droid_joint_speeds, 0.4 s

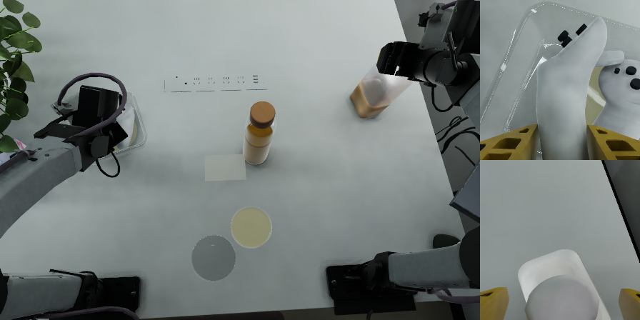R joints -10 93 78 -31 0 0, 449 -391 207, 69 -12 -71, -18 -98 0, 76. L joints -12 92 52 -25 -26 -44, 358 310 72, 47 36 -80, 62 -79 1, 33. Camera 47 5 719, 34 -4 -94, -5 -100 3

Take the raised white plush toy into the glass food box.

[0.00, 0.00, 0.00, 0.01, 0.00, 0.00, 0.20, 0.00, 0.01, -0.02, 0.04, 0.00, 0.00, 1.00]
